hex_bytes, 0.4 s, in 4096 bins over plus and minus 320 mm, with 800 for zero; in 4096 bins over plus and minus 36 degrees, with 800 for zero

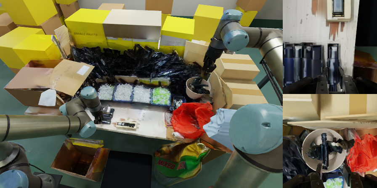R 384 530 622, 0 100 0, -10 0 -99, 44. L -278 839 455, 0 100 0, -10 0 -99, 23. Camera 864, 0 77 64, 100 0 0

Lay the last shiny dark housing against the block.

8008008008008008008167FF8027DD7FA7FA800BB9
